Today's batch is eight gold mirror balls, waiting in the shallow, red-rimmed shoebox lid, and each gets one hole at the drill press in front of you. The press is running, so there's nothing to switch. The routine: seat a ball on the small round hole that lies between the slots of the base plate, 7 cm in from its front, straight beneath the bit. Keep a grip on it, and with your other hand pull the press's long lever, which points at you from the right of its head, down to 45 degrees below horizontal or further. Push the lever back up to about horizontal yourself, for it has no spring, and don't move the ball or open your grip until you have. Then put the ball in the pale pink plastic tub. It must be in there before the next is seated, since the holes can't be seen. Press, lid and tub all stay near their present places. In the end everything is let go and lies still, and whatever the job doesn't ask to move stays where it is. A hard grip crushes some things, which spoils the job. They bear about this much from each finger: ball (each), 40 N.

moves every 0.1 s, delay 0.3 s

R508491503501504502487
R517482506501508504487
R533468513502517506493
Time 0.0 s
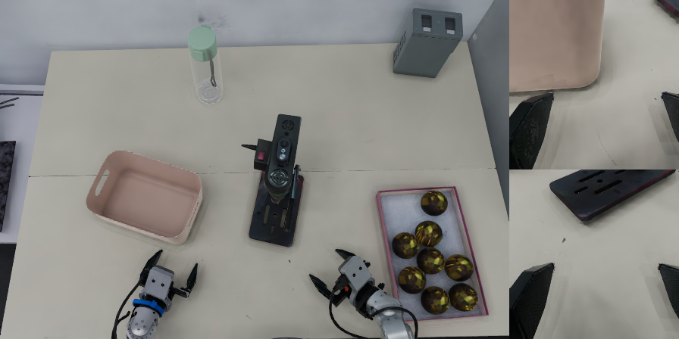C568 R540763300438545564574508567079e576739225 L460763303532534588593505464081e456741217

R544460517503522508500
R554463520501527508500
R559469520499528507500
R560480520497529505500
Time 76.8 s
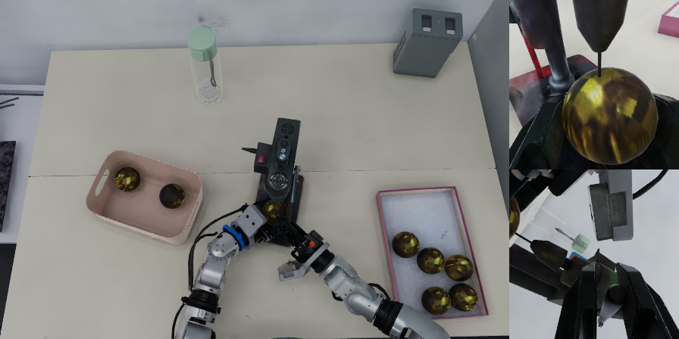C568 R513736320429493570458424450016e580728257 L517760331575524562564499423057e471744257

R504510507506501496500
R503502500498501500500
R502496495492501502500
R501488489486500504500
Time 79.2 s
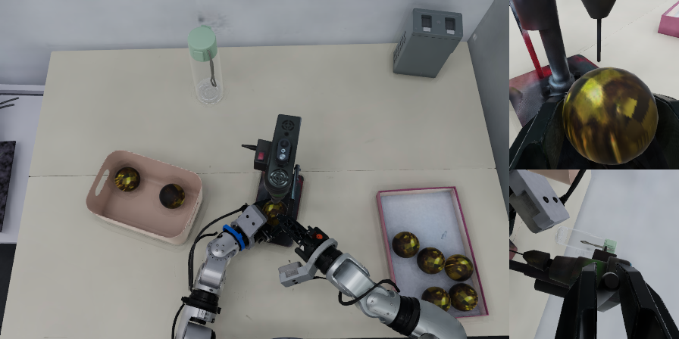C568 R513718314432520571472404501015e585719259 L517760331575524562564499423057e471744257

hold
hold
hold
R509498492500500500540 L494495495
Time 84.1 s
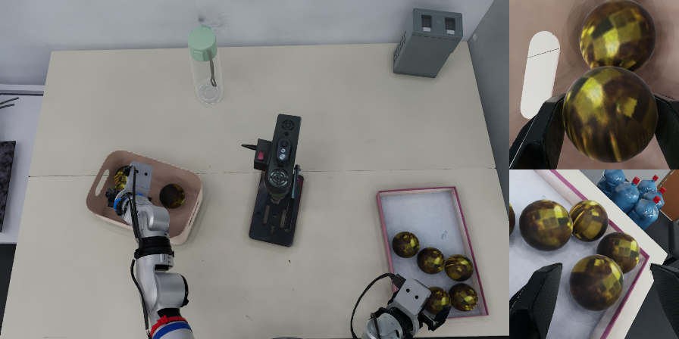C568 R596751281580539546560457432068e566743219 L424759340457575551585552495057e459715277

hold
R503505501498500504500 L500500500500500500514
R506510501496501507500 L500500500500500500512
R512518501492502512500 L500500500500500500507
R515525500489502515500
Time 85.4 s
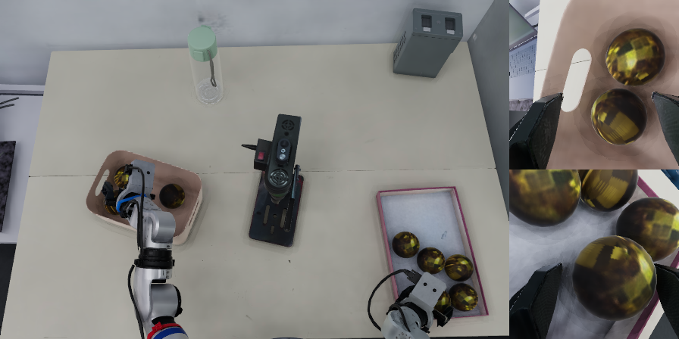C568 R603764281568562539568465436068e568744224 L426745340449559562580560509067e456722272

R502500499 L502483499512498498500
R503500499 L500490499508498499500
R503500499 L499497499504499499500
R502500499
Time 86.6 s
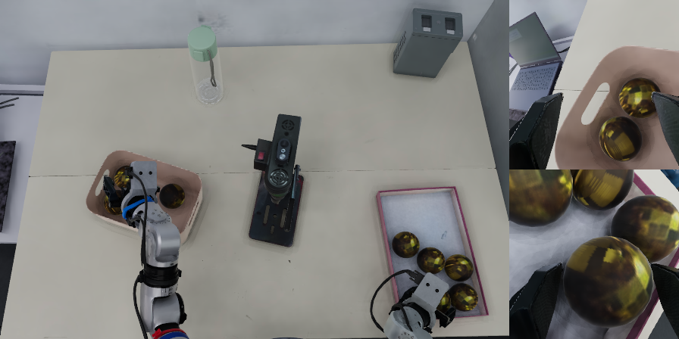C568 R603764281568562538568464436068e570743223 L430735341448543573581553526067e457727269

R501501501
R502502501
R501502500
hold
hold
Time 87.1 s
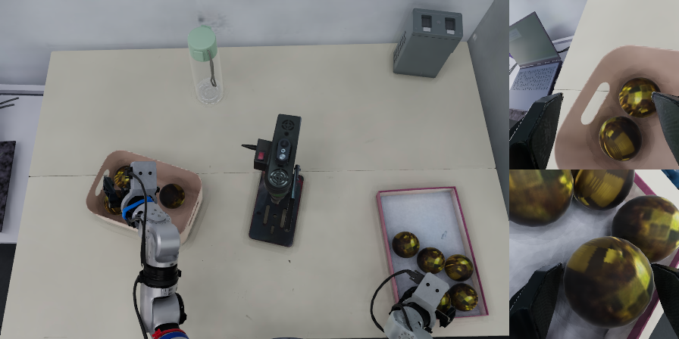C568 R603765281568563538568465436068e570743223 L430735341448544573581553526067e457727269

hold
hold
R500500500500500500479 L500500500500500500514
R500500500500500500479 L500500500500500500514
R500500500500500500489 L500500500500500500508
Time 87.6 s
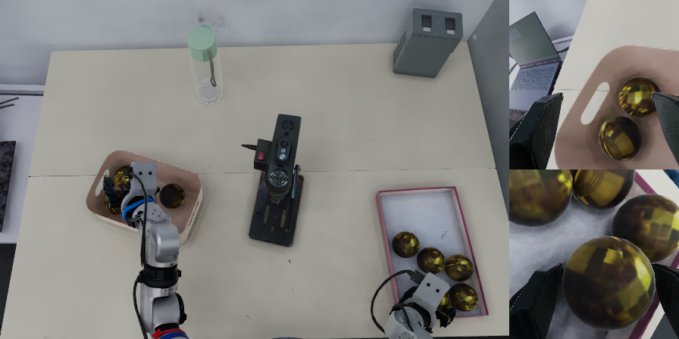C568 R604765281568562538568464436068e570743223 L430735341448544573581553526067e457727269

R500500500500500500493
R500500500500500500493
R500500500500500500492
R500492500502498496490 L504500499501502499500
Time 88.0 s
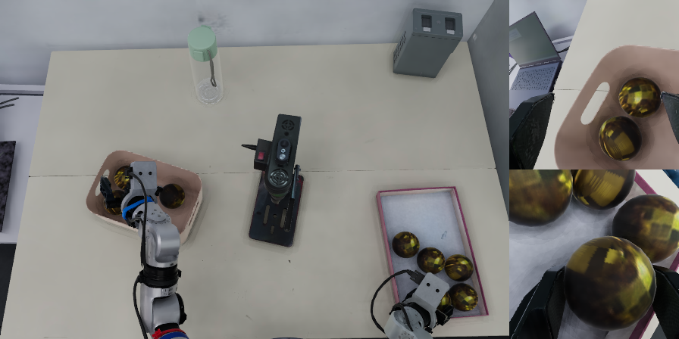C568 R604765281568562538568464436056e570743222 L430735341448544573581553526080e457727269

R499484500504496493490 L507500499502504498500
R497471502506489487490 L510500498503506497500
R496463504507484483490 L512501498503507496500
R494463506507479483490 L517501497505510495500
R491466507507476484490 L520501497506513494500
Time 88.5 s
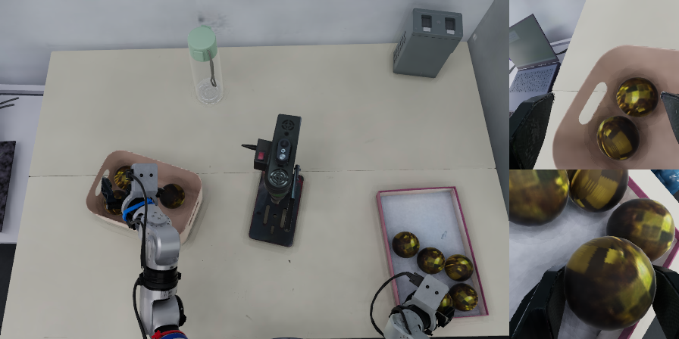C568 R604761280571556543568461439056e572740219 L431735340450543576582552524080e456729267

R487471509506475485490 L522499497507514493500
R482474511506474486490 L523498497507515492500
R475480512504473488490 L523498496506515491500
R470484511503473488490e517467492 L523498496506515491500
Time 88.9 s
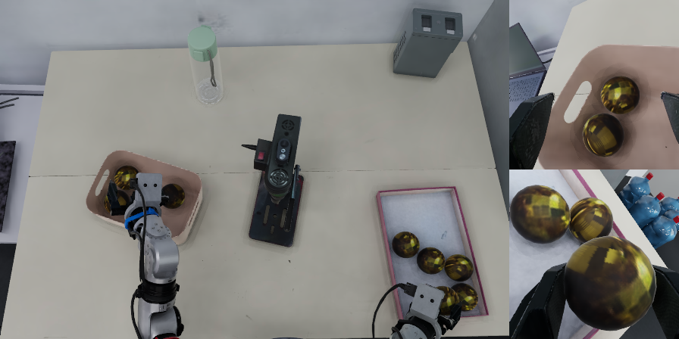C568 R601750281564538566574446459056e579730209 L437736338465541584588545515080e455733262

R463489512502473488490e516472500 L523498495506515491500
R459493512501472489490 L524499495505515491500
R457497511501473489490 L525499494505516490500
R457498509501473489490 L526499493504516490500
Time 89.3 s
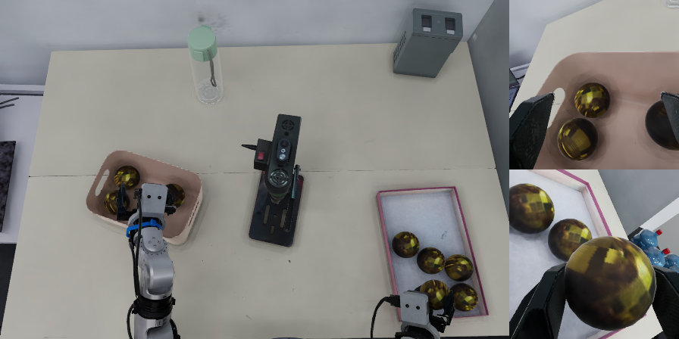C568 R593746285547530583575436481056e585720205 L444737336481538590593537504080e453736257

R456500509502473488490 L527500491504516490500
R457500509502473488490 L528501490503516491500
R458501509503473488490 L529501489503516491500
R458502507503473488490 L529501488503516491500
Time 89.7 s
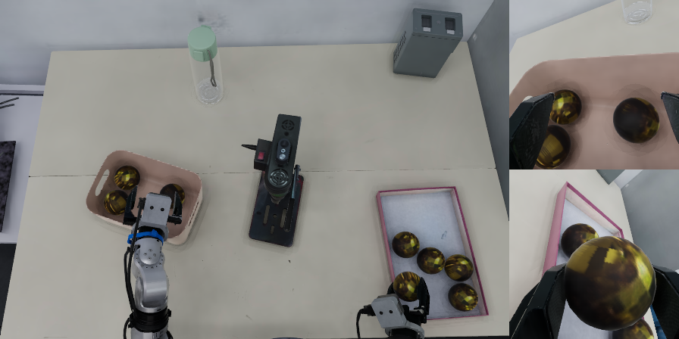C568 R577745289520526594568427506056e590715209 L451737333501536593596527489080e452738251

R457502507504473488490 L531502486502516490500
R456503507504474488490 L532502484502516491500
R456504507505474487490 L534502483502517491500
R456505507506474487490 L534502481502517492500
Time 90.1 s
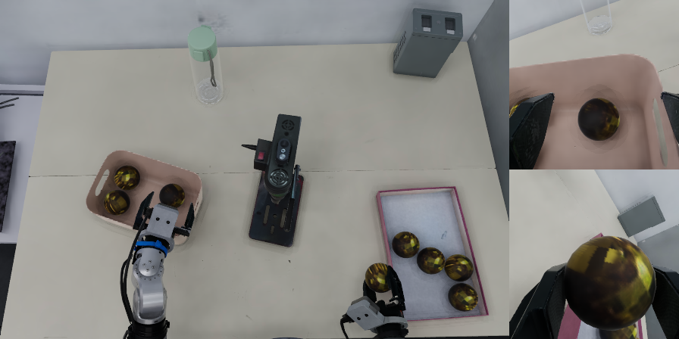C568 R562745293491521597551417523056e593714217 L460738328520533592594519472080e452740246

R455505506507474487490 L535502479501517492500
R454505506508474488490 L536503478501517492500
R452506506509475488490 L538504476501517492500
R451507507510475488490 L539504475501518493500
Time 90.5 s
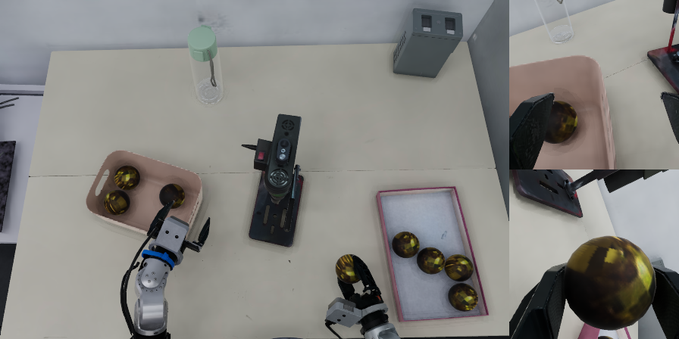C568 R546745298462518591529409530056e593717226 L471740322539529587589513456080e453742240

R450506508512476488490 L540504475501518493500
R450507508513476488490 L540504475500518493500
R455507508512479489490 L540505474499517492500
R460507507511481491490 L539505473499517492500
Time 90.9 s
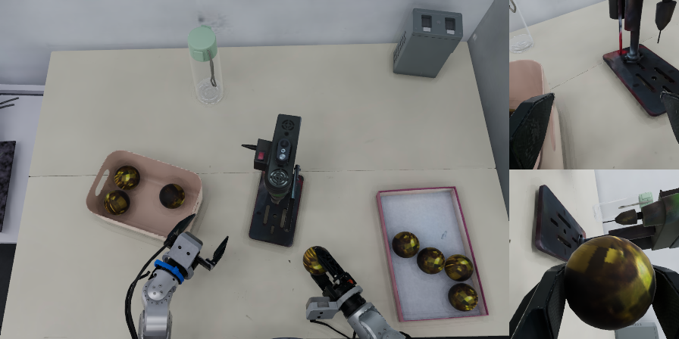C568 R527746302437513577508403524056e590723237 L482741313556525579580509440080e454743234

R473505506508487494490 L539505473499517492500
R483503505506492496490 L539505473498517493500
R493500504504497498490 L543506483498515493500
R496496504503499500490 L546508492498513494500
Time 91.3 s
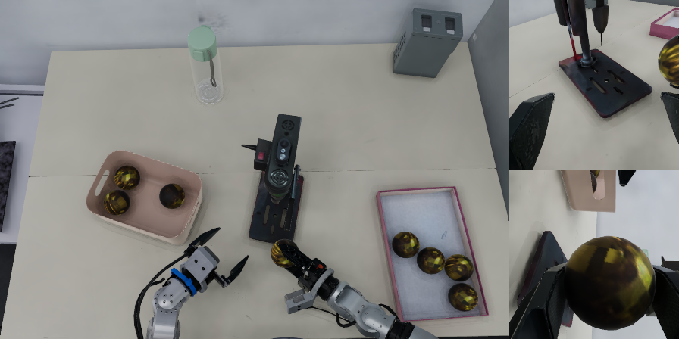C568 R512748304422512561493401511056e585728248 L494743305572521566567504426080e456744231

R499495504 L541510505498508496500
R499494505 L534513511497503499500
R499493505 L526511512497501499500
R499493505 L521511509496501500500
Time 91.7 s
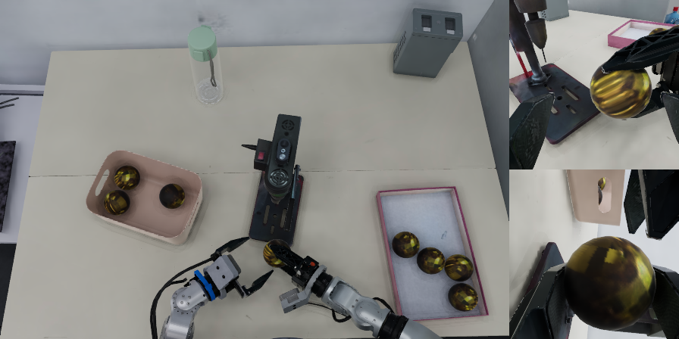C568 R510749304420513559490401509056e583728250 L509744301582516554555501416080e459746233

R500494504 L512509504497501500500
R500495503 L506507500497501500500
R500497502 L503505498
L503503498
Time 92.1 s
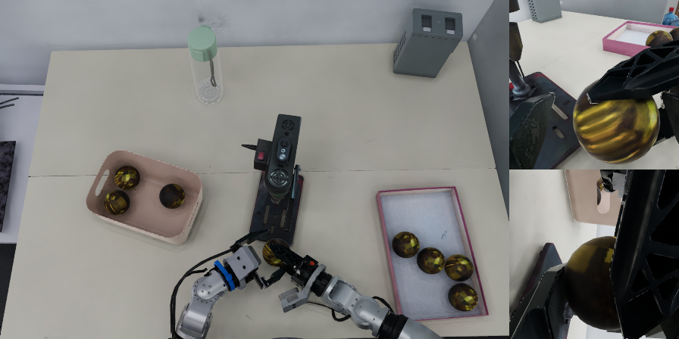C568 R510748305420512559491401508056e583728251 L516746305583517553554501416081e463747238

L502502498
L502502498
L502502498
L502501498
hold
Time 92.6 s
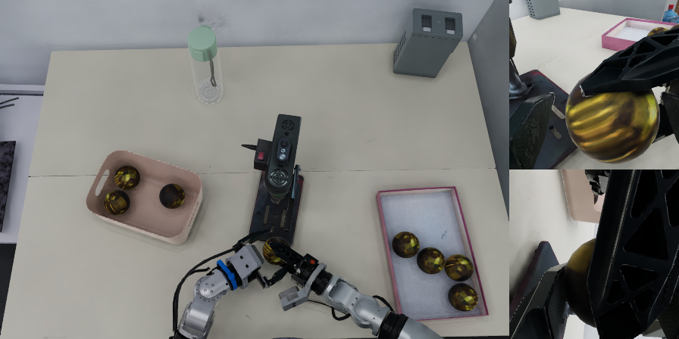C568 R510748305420512559491401507056e583728251 L517747305583518553554500416081e463747238

hold
hold
hold
hold
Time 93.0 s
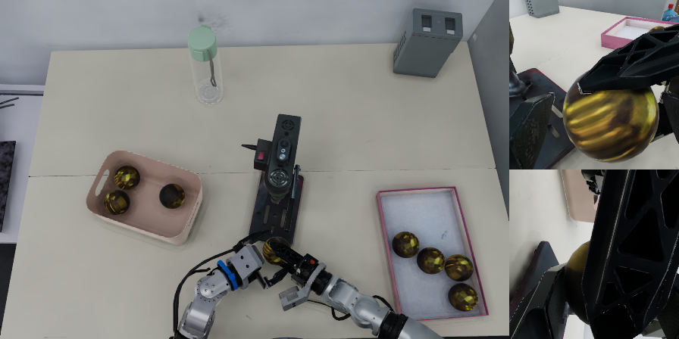C568 R510748305420512559491401507056e583728251 L517747305583518553554499416081e463747238

R500500500500500500505 L500499500500500499469
L500500500500500499469
L500500500500500500482
L500500500500500500494
L500500500500500500494
L500500500500500500494
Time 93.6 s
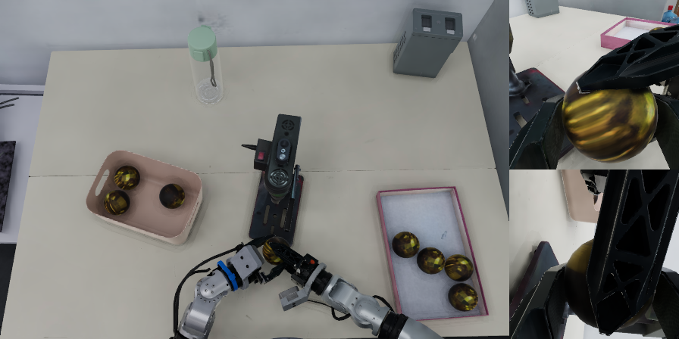C568 R510748305420512559491401507056e583728251 L517747305583518553554499416057e463747238

L500500500500500500504
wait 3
R500500500500500500525
R500500500500500500525
R500500500500500500515
hold
hold
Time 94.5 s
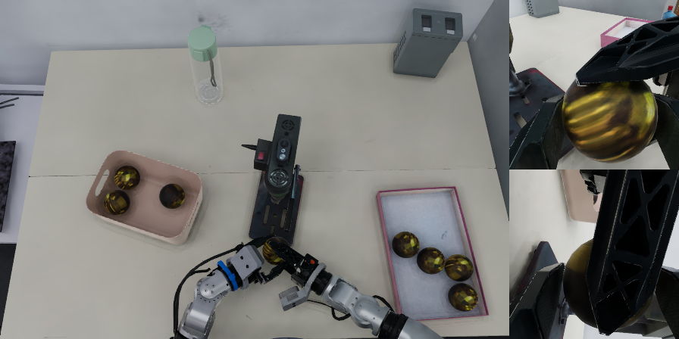C568 R510748305420511559491401507079e583728251 L517747305583518553554499416057e463747238

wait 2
R510499493 L495504509500498501500
R521499486 L491508519499497501500
R528485483502502497500 L484514533499495502500
R529471484504503495500 L479518541498494503500
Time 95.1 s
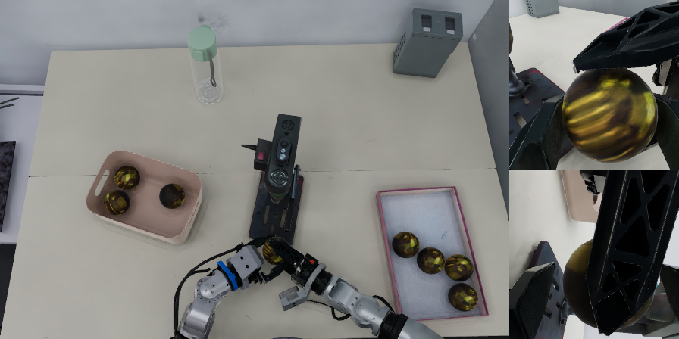C568 R512748304421512560491401507080e586726248 L516748306582519554555498416057e463747240

R520448495506506493500 L482521543498493503500
R511435505507508492500 L486522542498493504500
R499434514507508492500 L499520535499494504500
R495440519506508491500 L509517528499496504500
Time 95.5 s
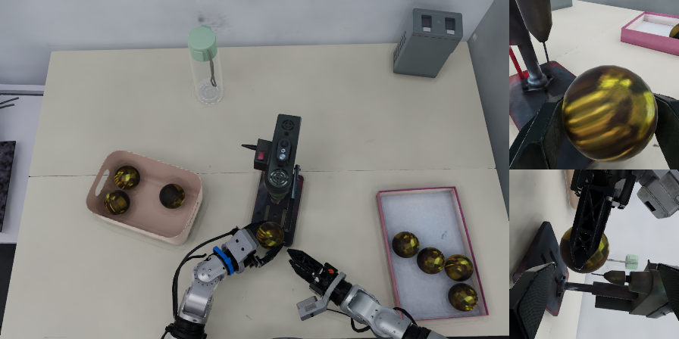C568 R522739300424515563484401504080e591719245 L513753318579520557559497419057e465746247

R487465525502506494500 L512512519500498504500
R481486528499504497500 L510509514500499504500
R483504526497503498500 L505506509501499503500
R490509523498504496500 L503504506501500503500
